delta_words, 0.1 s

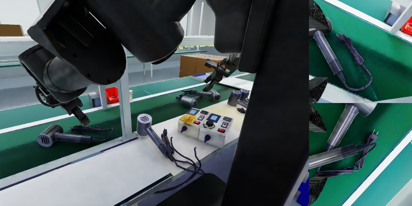R 374 345 1091, -37 75 55, 34 -44 83, 85. L -317 303 551, -18 79 58, 77 48 -41, 91. Camera 459, 0 40 92, 100 0 0

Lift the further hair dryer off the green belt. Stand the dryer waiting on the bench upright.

R right 32 down 4 away 6 ccw 5 tipright 8 close 7 L left 11 down 12 away 5 tipnear 4 cw 6 tipleft 6 close 3
